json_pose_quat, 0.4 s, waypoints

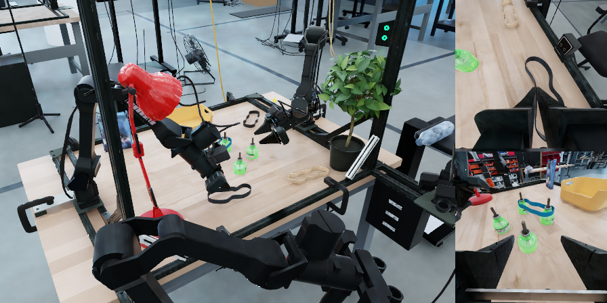R -45 -183 67, 34 84 -43, 91 -41 -9, 79. L -227 89 68, -35 -54 -76, -91 38 15, 2. Camera -1011 598 784, 71 -46 -53, -55 -83 -1
{"right": {"position": [-0.045, -0.183, 0.067], "rotation": [0.322, -0.722, -0.438, -0.428], "gripper": 0.079}, "left": {"position": [-0.227, 0.089, 0.068], "rotation": [0.319, 0.544, -0.766, 0.129], "gripper": 0.002}}

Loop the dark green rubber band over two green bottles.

{"right": {"position": [0.005, -0.213, 0.078], "rotation": [0.272, -0.854, -0.253, -0.364], "gripper": 0.080}, "left": {"position": [-0.185, 0.059, 0.097], "rotation": [0.295, 0.599, -0.725, 0.167], "gripper": 0.000}}
